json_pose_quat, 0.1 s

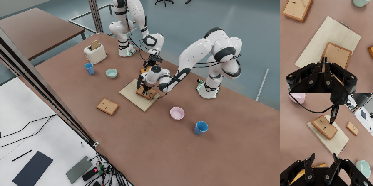R 201 -28 129, 55 2 -83, 63 -67 39, 74. L 412 71 80, 4 -27 -96, -89 -45 9, 8. Camera 1017 493 1056, -48 -37 -80, -60 80 -1
{"right": {"position": [0.201, -0.028, 0.129], "rotation": [0.106, 0.875, 0.390, 0.267], "gripper": 0.074}, "left": {"position": [0.412, 0.071, 0.080], "rotation": [0.108, 0.846, -0.515, 0.087], "gripper": 0.008}}

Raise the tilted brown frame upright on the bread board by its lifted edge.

{"right": {"position": [0.215, -0.012, 0.126], "rotation": [0.158, 0.808, 0.481, 0.302]}, "left": {"position": [0.420, 0.051, 0.073], "rotation": [0.125, 0.826, -0.540, 0.106], "gripper": 0.000}}
